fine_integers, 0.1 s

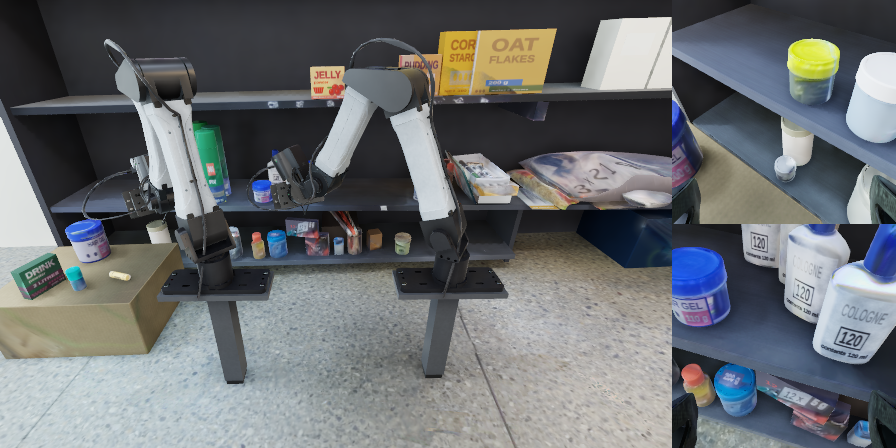R 333 104 69, 89 20 -41, 26 -96 10, 85. L 294 485 72, 74 58 -34, 62 -78 2, 84. Camera -556 -1 439, 89 -1 -46, -1 -100 0
33260,10440,6872,-25491,-4277,-16738,8502,29421,48544,7203,-21695,-7740,-15393,8409

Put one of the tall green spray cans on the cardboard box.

32524,8854,9059,-25135,-3734,-16533,8492,30116,44692,8624,-22358,-6661,-16195,8368
